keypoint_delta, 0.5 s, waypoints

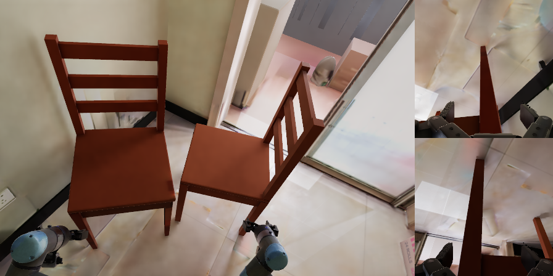R 407 1065 480, 9 68 73, -100 2 9, 87. L -364 1038 372, 0 88 47, -100 2 -4, 88. Camera 1447, 12 74 67, 99 -16 0

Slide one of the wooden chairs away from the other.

R527547531512452529514446543
